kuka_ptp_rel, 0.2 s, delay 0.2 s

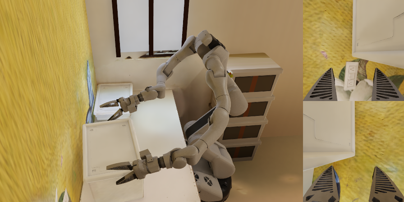R joints -3 -5 -82 -91 -44 -69 18, 686 158 326, 93 22 -28, 29 1 96, 117. L joints 52 65 -10 -52 28 -38 -7, 624 671 323, 96 -1 -29, -29 -5 -96, 117. Camera 524 1571 1377, -8 -82 -56, -99 10 0

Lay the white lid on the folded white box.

R: PTP_REL {A1 -0.22, A2 0.13, A3 0.11, A4 0.06, A5 -0.05, A6 -0.04, A7 -0.08}
R: GRIP(118.6)
L: PTP_REL {A1 -0.34, A2 -0.07, A3 0.29, A4 0.29, A5 0.06, A6 -0.10, A7 -0.01}
L: GRIP(117.8)
